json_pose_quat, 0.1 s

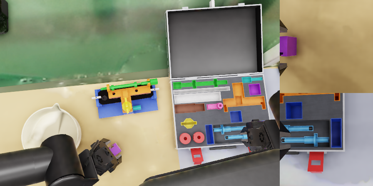R 109 -267 106, -3 -2 -100, -99 15 3, 14. L 155 151 36, 11 -24 -97, 90 43 0, 51. Camera 190 50 904, 15 -3 -99, -22 -98 0
{"right": {"position": [0.109, -0.267, 0.106], "rotation": [0.018, 0.652, -0.758, -0.005], "gripper": 0.014}, "left": {"position": [0.155, 0.151, 0.036], "rotation": [0.110, 0.529, 0.839, -0.072], "gripper": 0.051}}

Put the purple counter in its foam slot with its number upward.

{"right": {"gripper": 0.013}, "left": {"position": [0.154, 0.147, 0.021], "rotation": [0.109, 0.530, 0.838, -0.073]}}
